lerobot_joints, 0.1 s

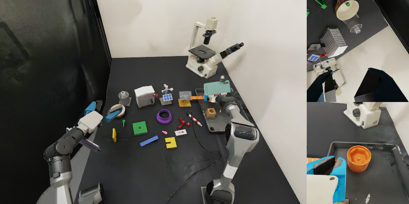R joints -15 115 -83 64 16 63, 619 -388 83, 79 3 -61, 5 -100 0, 8. L joints 23 53 -59 -38 52 27, 331 262 282, 88 -14 -45, 36 81 46, 103. Camera -112 -6 858, 66 1 -75, 1 -100 -1
{"right_j1.pos": -15.1, "right_j2.pos": 114.9, "right_j3.pos": -83.3, "right_j4.pos": 63.6, "right_j5.pos": 15.8, "right_j6.pos": 63.0, "right_grip.pos": 6, "left_j1.pos": 23.2, "left_j2.pos": 53.1, "left_j3.pos": -58.6, "left_j4.pos": -37.5, "left_j5.pos": 52.0, "left_j6.pos": 27.2, "left_grip.pos": 68}

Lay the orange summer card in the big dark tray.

{"right_j1.pos": -16.5, "right_j2.pos": 115.3, "right_j3.pos": -84.1, "right_j4.pos": 62.8, "right_j5.pos": 17.8, "right_j6.pos": 63.2, "right_grip.pos": 0, "left_j1.pos": 23.3, "left_j2.pos": 53.4, "left_j3.pos": -57.8, "left_j4.pos": -38.3, "left_j5.pos": 52.7, "left_j6.pos": 27.2, "left_grip.pos": 69}
